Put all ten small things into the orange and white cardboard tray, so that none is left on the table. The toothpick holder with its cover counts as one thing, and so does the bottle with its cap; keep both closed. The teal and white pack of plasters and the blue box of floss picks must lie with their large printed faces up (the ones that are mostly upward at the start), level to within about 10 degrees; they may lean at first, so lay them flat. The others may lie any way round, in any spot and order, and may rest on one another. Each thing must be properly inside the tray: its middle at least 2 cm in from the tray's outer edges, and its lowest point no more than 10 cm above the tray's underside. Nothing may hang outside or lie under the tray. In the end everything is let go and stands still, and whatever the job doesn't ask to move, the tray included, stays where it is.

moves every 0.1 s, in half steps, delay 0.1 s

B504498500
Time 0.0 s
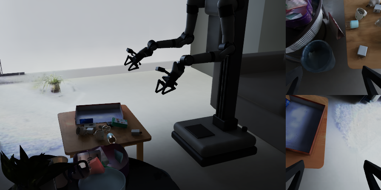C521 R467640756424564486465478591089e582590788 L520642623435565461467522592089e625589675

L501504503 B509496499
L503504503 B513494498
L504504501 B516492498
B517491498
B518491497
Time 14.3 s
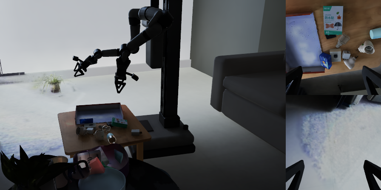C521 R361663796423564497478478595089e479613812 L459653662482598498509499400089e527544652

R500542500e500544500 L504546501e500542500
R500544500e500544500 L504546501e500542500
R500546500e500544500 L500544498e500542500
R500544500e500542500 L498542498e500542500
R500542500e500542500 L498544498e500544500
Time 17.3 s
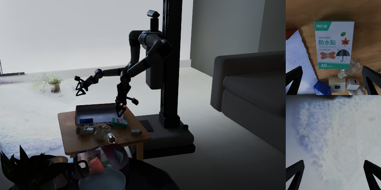C521 R361703797423564497478478595089e479652812 L459692663482598498509500400089e527584652

R498508500e500512500 L501510496e500510500
R500506500e500510500 L501508496e500508500
R500506500e500510502 L502508498e500506500
R500506498e500512502 L502508498e500506502
R500508498e500514502 L500508498e500508502
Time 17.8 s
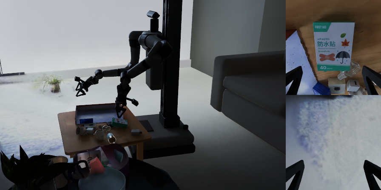C521 R361704797423564497478478595089e479653812 L459694663482598498509500400089e527585652

R500510500e500514500 L498510498e500510500
R500508500e500510500 L497508497e500508500
R500506498e500508502 L500506498e500506500
R500506498e500508502 L500504498e500504500
Re500508502 L500504498e500504500
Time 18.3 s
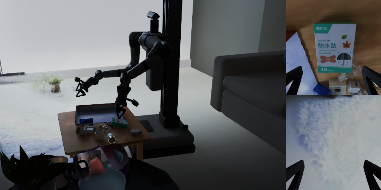C521 R362705797423564497478478595089e479654812 L459695663482598498509500400089e527586652

Re500508502 L500504498e500502500
Re500508502 L500504498e500502500
hold
hold
hold
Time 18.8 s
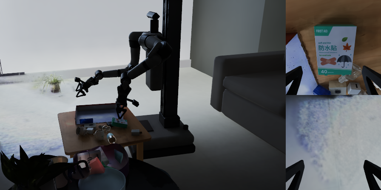C521 R361705797423564497478478595089e479654812 L460695663483598498509500400089e526587652

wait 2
L495510493
L492520488
L495540495
L499556504
L506558512
L504550511
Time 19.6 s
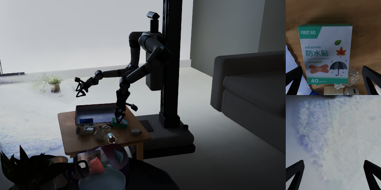C521 R361705797423564497478478595089e479654812 L458703660482598496509498400089e525593652

L498532508
L499520506
L501510506502500500463
L501504504502500500463
L500502502502500500477
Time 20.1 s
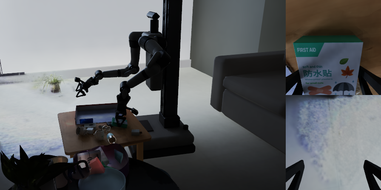C521 R361705797423564497478478595089e479654811 L459709661483598497509498400071e525599652

L500502502502500500487
L499494504502500500487
L500486502502500500488
L500464502
L501446504
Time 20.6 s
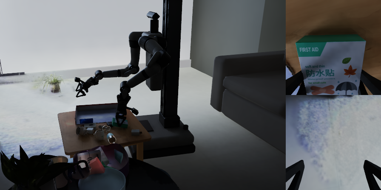C521 R361706797423564497478478595089e479654811 L459708661483599497509499400065e525598652

L496444499
L501456496
L504480501
L505494503
L505500503
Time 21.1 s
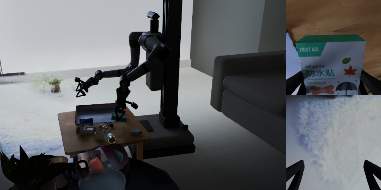C521 R361706797423564497478478595089e479654812 L458698661482598497509499400065e526590652

L505500503
L503500503
L503500503
L503500505
hold
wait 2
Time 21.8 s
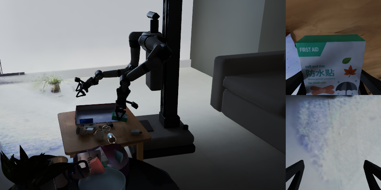C521 R361706797423564497478478595089e479654811 L459698661482598498509499400065e526590652

hold
L486488509502490500490
L473476520504480499490
L434480549509458498490
L404492572513438497490
L386500587517428498490
L382500584515426495490
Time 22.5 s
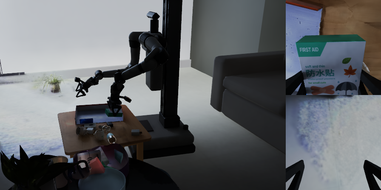C521 R361706796423564497478478595089e479654811 L444694674488599499551505414065e519599654

L384502588514424493490
L385502593514424493490
L386500595514424493490
L384500595512424492490
L384500595512424492490
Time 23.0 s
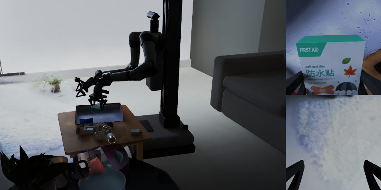C521 R361706796423564497478478595089e479654811 L419695691495600502592505462065e505617662

L384496597510426494490
L406494579507440495490
L425494567505456497490
L457498537503476497490e448486541
L480500518502490498490e470478514
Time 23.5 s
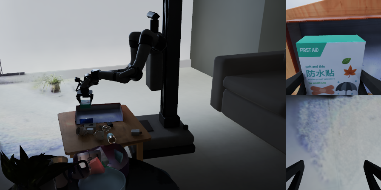C521 R362706797423564497479478595089e479654812 L397695711500600507599499515065e484629682

L487504501
L493516496
L498516502
L497508503
L498506502
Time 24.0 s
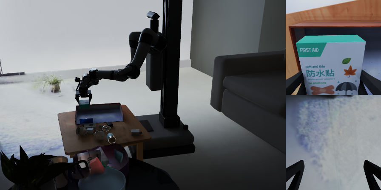C521 R362706797423564497479478595089e479654812 L395696710500600506599499517065e481627684

L496504501
L496504501
L496504501
L498504502
hold
hold
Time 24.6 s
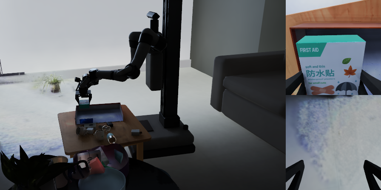C521 R362706797423564497479478595089e479654812 L395696711499600506599499517065e481627684

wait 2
L503512495
L504524491500498502490
L506548493
L505564495
L504560501
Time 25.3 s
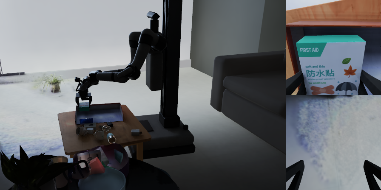C521 R362706797423564497479478595089e479654812 L395702709498600506598501518065e481629686

L501548506
L499530506
L499518504
L498506502500500500518
L500504500500500500518
